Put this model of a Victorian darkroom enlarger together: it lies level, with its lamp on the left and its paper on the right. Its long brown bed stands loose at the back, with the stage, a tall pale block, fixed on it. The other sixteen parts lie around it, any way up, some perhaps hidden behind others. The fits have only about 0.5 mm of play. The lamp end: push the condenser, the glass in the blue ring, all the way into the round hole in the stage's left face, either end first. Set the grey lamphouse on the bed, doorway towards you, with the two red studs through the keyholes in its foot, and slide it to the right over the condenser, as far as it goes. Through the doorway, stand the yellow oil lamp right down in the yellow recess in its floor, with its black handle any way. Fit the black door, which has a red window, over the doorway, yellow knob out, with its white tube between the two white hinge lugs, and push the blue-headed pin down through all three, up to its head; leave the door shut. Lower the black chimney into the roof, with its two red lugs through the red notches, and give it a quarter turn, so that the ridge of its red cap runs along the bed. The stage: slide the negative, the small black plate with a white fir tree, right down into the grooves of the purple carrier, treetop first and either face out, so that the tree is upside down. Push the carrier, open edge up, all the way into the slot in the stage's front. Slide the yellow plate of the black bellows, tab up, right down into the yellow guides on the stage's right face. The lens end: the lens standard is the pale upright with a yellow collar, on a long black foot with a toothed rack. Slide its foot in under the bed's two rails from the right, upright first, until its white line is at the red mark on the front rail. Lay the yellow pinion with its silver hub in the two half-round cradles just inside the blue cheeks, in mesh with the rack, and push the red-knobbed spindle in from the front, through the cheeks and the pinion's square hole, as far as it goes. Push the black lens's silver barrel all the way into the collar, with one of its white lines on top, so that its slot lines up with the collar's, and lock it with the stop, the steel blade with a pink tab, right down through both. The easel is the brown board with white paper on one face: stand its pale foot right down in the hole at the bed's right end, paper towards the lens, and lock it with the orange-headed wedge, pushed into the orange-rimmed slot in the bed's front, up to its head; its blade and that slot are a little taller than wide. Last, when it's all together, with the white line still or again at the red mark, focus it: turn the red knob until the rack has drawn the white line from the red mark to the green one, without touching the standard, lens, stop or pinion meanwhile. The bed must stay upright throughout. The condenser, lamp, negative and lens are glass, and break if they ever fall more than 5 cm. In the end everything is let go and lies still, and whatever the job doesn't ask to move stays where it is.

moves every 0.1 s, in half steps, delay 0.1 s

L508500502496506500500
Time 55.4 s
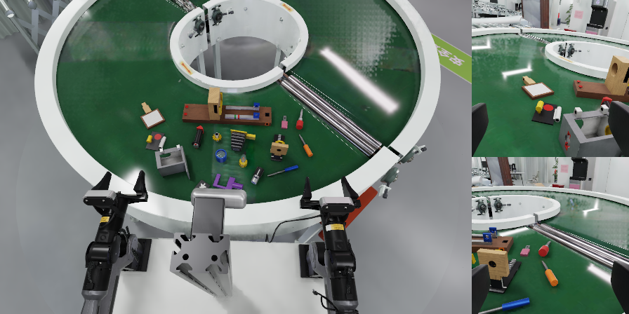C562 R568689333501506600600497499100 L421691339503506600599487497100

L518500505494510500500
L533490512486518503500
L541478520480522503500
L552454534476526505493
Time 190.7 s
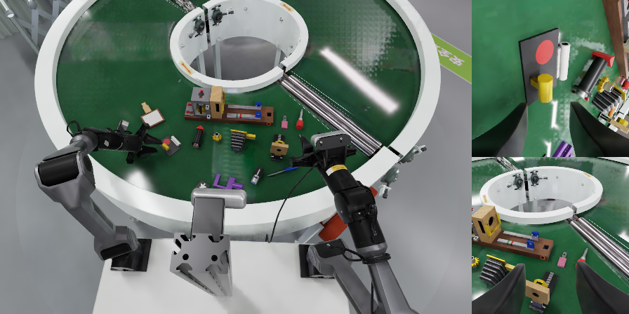C562 R552660350482536592598498520042 L434721378569567528550428548035

L519528511
L514524509
L514522509
L510518508
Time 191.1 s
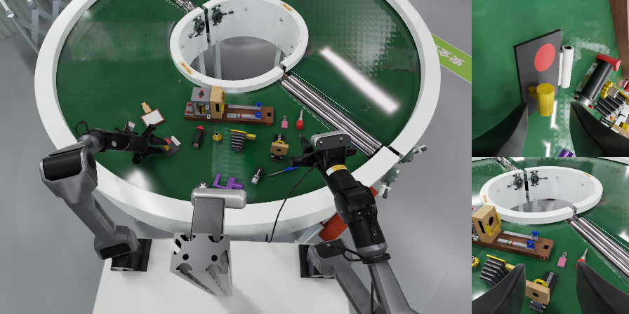C562 R552660350482536592598498520042 L438724380569566528550428548035

L506514504
L500508502
L500508500
L500508500
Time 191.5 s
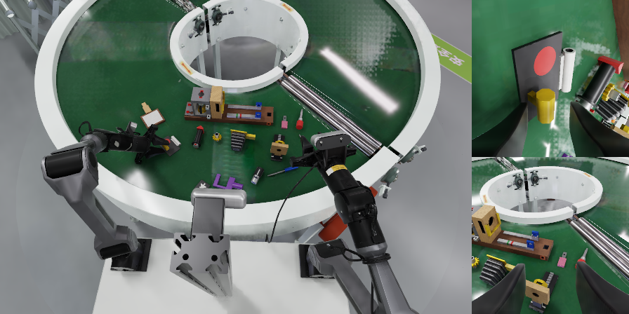C562 R552660350482536592598498520042 L439725380569566528550428548035

L500508500
L500506500498500504464
L500504500498500504464
L500502500498500502479
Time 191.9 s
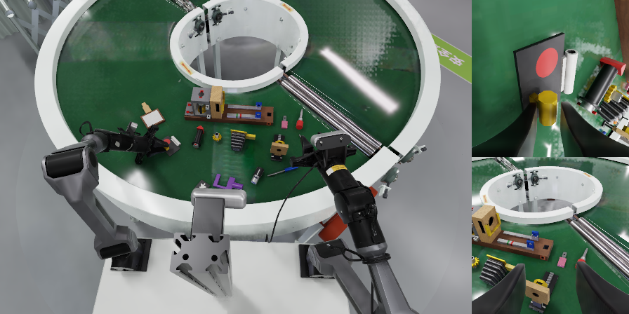C562 R552660350482536592598498520042 L439726381568567529550428548017

L500500500500500502487
L500502500500500502487
L500502500500500502487
L500490500
L498480500
L498470500
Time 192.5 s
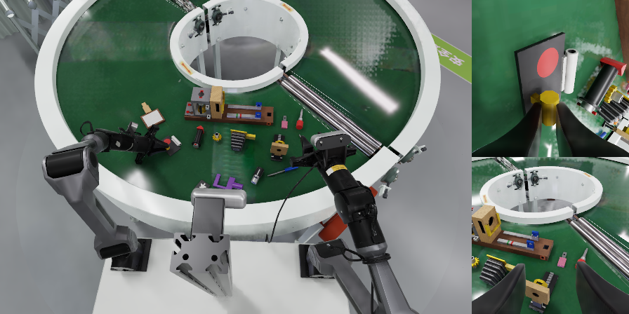C562 R552660350482536592598498520042 L439726380568568528551429549013

L498460502
L500462504
L502470504
L502478504
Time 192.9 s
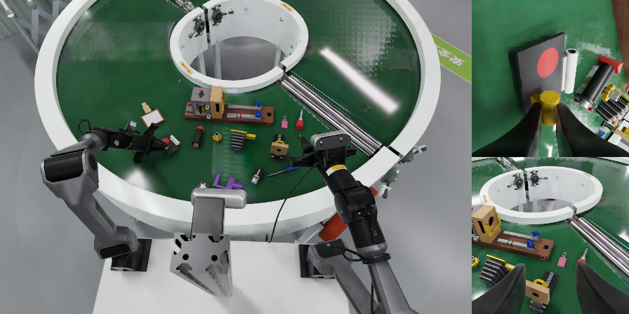C562 R552660350482536592598498520042 L438724380567569528551430550013

L502482504
L502482506
L502482506
L502484506
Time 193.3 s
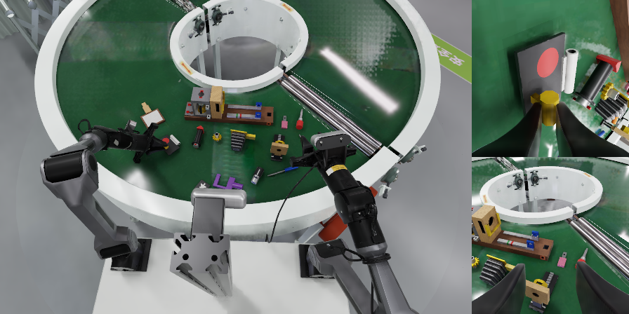C562 R552660350482536592598498520042 L439723380567569528551430550013

L500490504
L498494502
hold
hold
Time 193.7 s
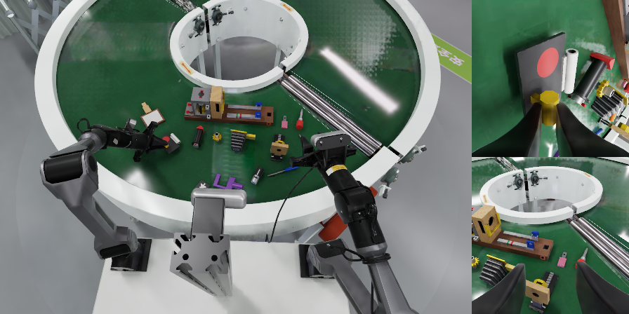C562 R552660350482536592598498520042 L439721380568568528551429548013

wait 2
R498504504494502502500 L502484500504502504490
R494508508490502504500 L504468500508504508490
R495518512480506509500 L502448498515508515490
R497526516475510513500 L504436494519510521490
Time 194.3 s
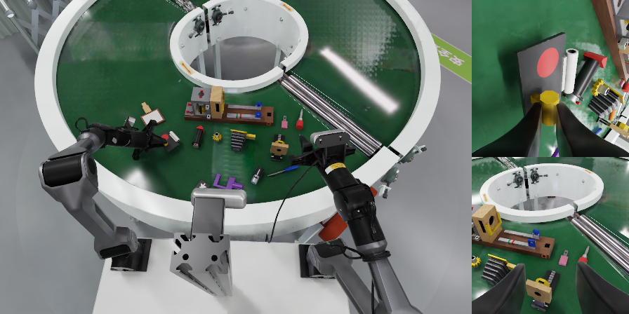C562 R552660351482538591598501520042 L439717381566569530553428545013

R499536518469516518500 L507428488525512525490
R501542520465518520500 L507426486527512529490
R507544520465522520500 L507430482529512531490
R511546520465524520500 L505434482532508533490
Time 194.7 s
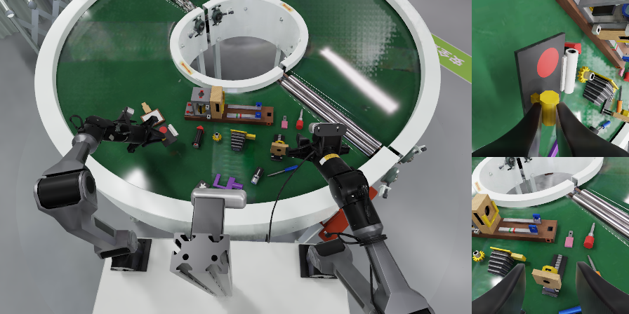C562 R551666355484552584599513510042 L440704378560572535566431529013

R513546517465528522500 L503440482534506532490
R513548515465528522500 L499446484536504532490
R513550513465528520500 L495456484536502532490
R514548509465528520500 L493458486538500532490
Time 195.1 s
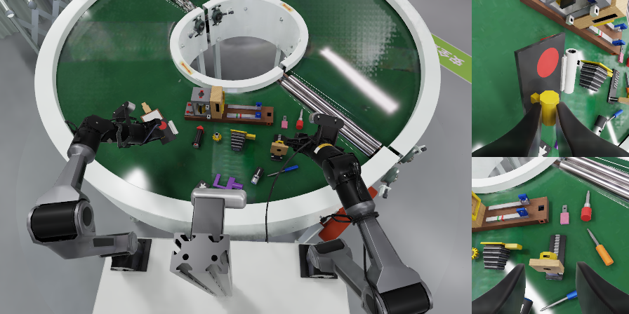C562 R552674359489566574597525492042 L443691372553573543578438510013

R516548507465530520496 L489462488538498532490
R516548505465530520500 L486460493540498534490
R516548501465530520500 L482462495542496532490
R516550499465530518500 L480460499544496532490
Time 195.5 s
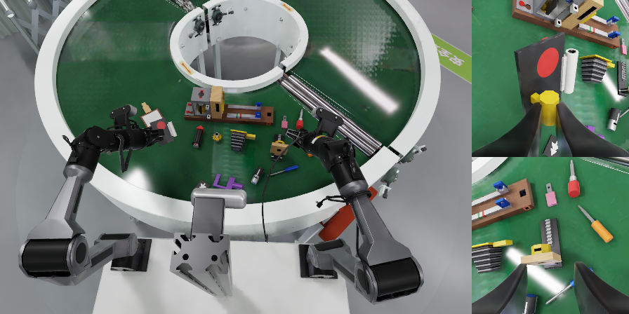C562 R554682363492578562590532471039 L444683364544572553587452493013

R516550495465532518500 L478458505547494530490
R516550493465532518500 L478454509549494530490
R516550489463532518500 L479450513551494528490
R513548485463532516500 L479444517553496527490
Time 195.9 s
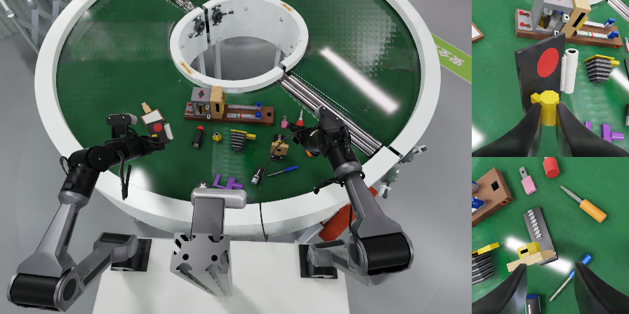C562 R555691365494587548580533450039 L444677358536567565593468482013

R513548483463532516500 L481440519555498525490
R513548479463532516500 L483434521557498523490
R513548477463532516500 L487434525555500519490
R513548473461532516500 L489434527553500518490
